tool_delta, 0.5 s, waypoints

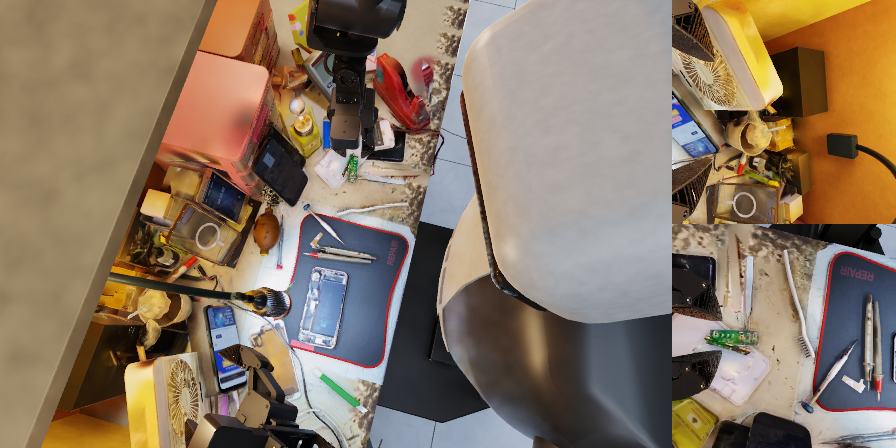R 37 820 356, 5 97 -23, -99 8 9, 30. L -193 641 -79, -73 60 31, 40 1 92, 92. Camera 884, 0 97 24, 100 0 0

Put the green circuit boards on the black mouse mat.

R478503533500499500495
